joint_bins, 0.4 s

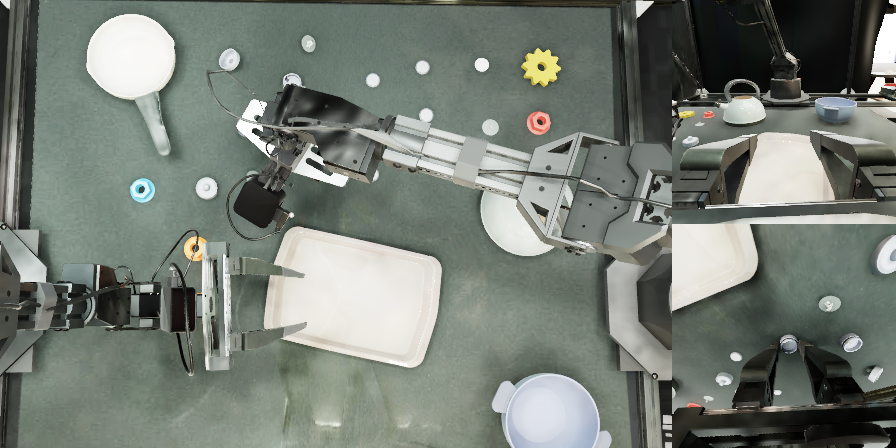R joints -20 46 -30 -1 74 -80, 194 34 13, 0 -1 -100, 50 87 -1, 25. L joints -2 27 59 -1 -90 1, 1 42 96, 1 -100 8, -100 -1 0, 51. Camera 7 17 856, 11 -3 -99, 0 -100 3

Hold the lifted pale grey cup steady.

132 106 132 128 146 124 0 128 128 128 128 128 128 255
